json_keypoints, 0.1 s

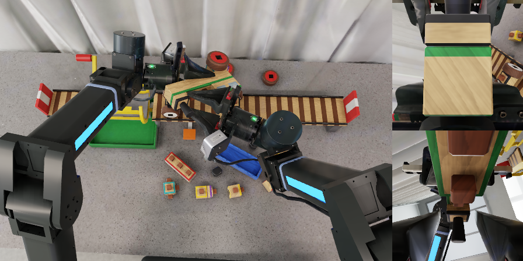R 402 15 301, 41 91 5, -31 19 -93, 46. L 472 -23 267, 6 -97 -24, -32 21 -92, 31. Camera 150 3 845, 33 1 -94, -1 -100 -1
{"right": {"points": [352.1, -94.1, 295.3, 411.9, 8.7, 332.0, 391.2, 21.4, 270.1]}, "left": {"points": [465.3, 93.3, 296.2, 464.2, -17.4, 243.2, 480.4, -28.4, 290.7]}}

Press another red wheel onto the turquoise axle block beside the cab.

{"right": {"points": [352.4, -96.1, 295.8, 412.5, 6.5, 332.7, 391.7, 19.4, 270.6]}, "left": {"points": [466.4, 96.2, 295.7, 470.5, -18.0, 257.7, 476.7, -22.2, 276.2]}}
